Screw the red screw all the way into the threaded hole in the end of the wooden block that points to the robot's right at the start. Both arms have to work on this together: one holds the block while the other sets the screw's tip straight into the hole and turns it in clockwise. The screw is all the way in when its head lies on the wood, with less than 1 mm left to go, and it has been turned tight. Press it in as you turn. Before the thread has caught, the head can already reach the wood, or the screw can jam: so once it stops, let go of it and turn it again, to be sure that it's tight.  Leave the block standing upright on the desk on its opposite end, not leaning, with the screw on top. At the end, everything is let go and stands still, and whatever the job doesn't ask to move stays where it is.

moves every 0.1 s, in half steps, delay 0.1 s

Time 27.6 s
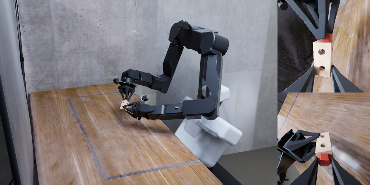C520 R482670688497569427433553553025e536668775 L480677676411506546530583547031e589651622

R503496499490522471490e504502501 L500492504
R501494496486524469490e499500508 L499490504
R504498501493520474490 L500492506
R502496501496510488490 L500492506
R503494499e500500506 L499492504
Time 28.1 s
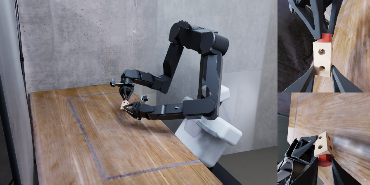C520 R482670688501565424458570559024e536668774 L480677676412506546530583546031e590651622

R503494497e500500506 L499492504
R500496500 L499492502
R503496499 L499492504
R503496499 L499492504
R502496501 L499494504
R502496501 L499494504
L499496504
L500498504
L500498504
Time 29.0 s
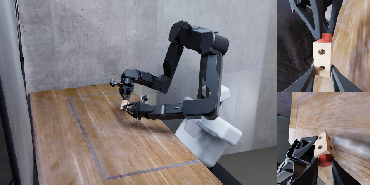C520 R482669688500564423460570558023e536668774 L480676676411505546529584547031e589651622

L499496504
L499496504
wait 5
R504494508497500501516
R507490515497500501516
R506488517492506516529e507502545
R508488514484510530518e525508554 L498510495
R522496517487506536509 L499516491
R529502515486506531500 L499520478497496497490
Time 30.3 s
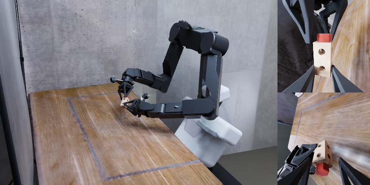C520 R479666690486557419454569556052e535667780 L480673679413501549528583548031e589652623

R524498511501480554500 L498518476497496497490
R516494508516454578500 L499516478497496497490
R508500512526446586500 L498514482
R499500508526446586500 L499510487
R505506504515468546500 L500506489
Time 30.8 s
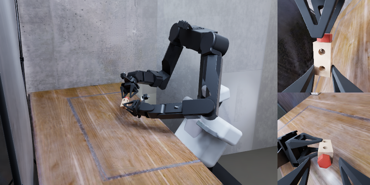C520 R482665691477550417410522538052e534665794 L480674679412502548528583548031e589652623

R508512507506492507500 L501502492
R512508502 L502502494
R515504499 L501500496
R515504499
R515504499
